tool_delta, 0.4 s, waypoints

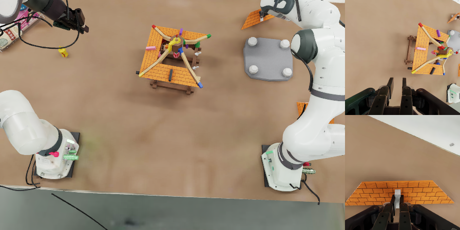R 538 1159 1048, -15 93 33, 90 -1 43, 11. L -327 799 646, 47 88 7, 88 -47 -3, 21. Camera 1205, 2 94 35, 100 -2 0

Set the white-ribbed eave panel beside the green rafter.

R522500442500500500490 L500500500500500500501
